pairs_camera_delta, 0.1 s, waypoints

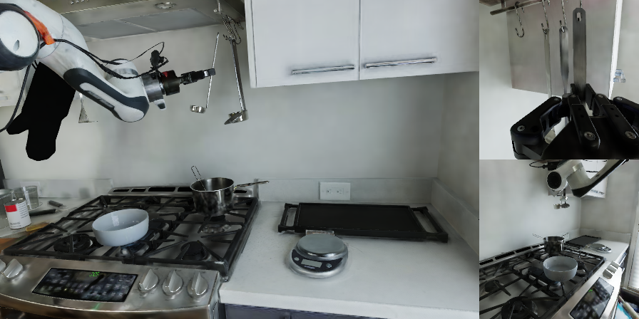R -96 -290 1049, 94 -30 19, 26 22 -94, 17. Camera 545, -8 -97 -23

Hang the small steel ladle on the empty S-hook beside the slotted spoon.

position x=+1 y=-1 z=+0 rotation rx=-0.3 ry=-0.1 rz=+0.0 grip=-17
